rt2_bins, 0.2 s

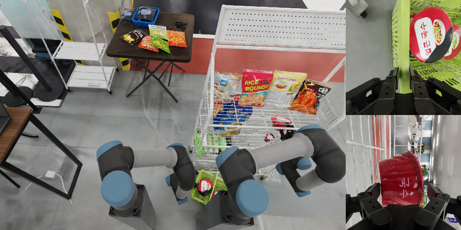R 557 -697 720, 98 8 -16, 16 0 99, 79. L 256 -134 188, -15 -35 -93, -36 -85 38, 17. Camera -165 48 1849, 56 2 -83, 6 -100 2

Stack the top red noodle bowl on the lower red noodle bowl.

0 129 127 129 127 130 128 3 128 128 128 128 128 128 254
